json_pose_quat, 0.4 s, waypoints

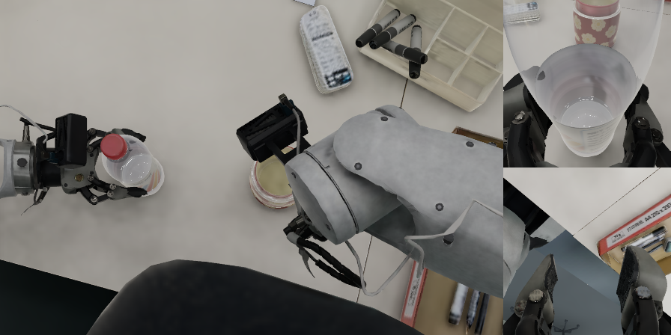R 293 -55 291, 0 0 -100, 77 -64 0, 59. L 312 215 105, 33 -92 -19, -94 -34 0, 68. Camera 183 5 1018, 19 6 -98, 28 -96 0
{"right": {"position": [0.293, -0.055, 0.291], "rotation": [0.001, 0.906, 0.423, -0.001], "gripper": 0.059}, "left": {"position": [0.312, 0.215, 0.105], "rotation": [0.366, 0.633, -0.442, 0.520], "gripper": 0.068}}

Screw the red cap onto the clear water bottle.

{"right": {"position": [0.288, -0.118, 0.293], "rotation": [0.000, 0.915, 0.403, -0.002], "gripper": 0.060}, "left": {"position": [0.312, 0.256, 0.104], "rotation": [0.364, 0.634, -0.443, 0.519], "gripper": 0.052}}
